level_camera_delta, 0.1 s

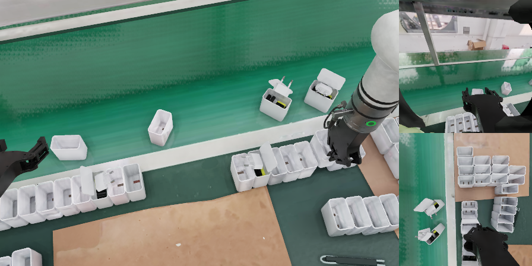R 251 625 297, 1 100 0, 23 0 -97, 2. L -296 545 277, -4 57 82, 100 -2 6, 62. Camera 706, 0 87 48, 100 0 0

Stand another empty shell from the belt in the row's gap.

R499513500500500501498
